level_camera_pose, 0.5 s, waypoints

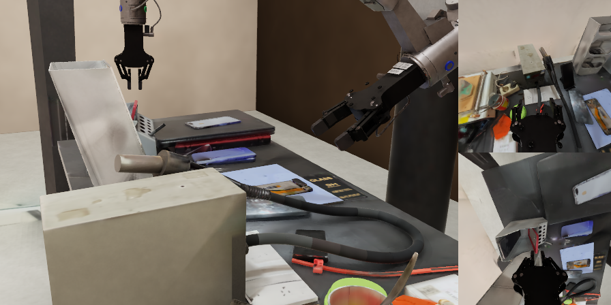R -222 186 1128, -3 100 -2, 99 4 17, 16. L 139 170 627, -80 57 -18, -21 2 98, 70. Camera 384, 0 30 95, 100 0 0
R445547532497600498599504517016 L535543407420557482479502598070

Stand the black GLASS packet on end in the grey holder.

R482556520491596474575524562015
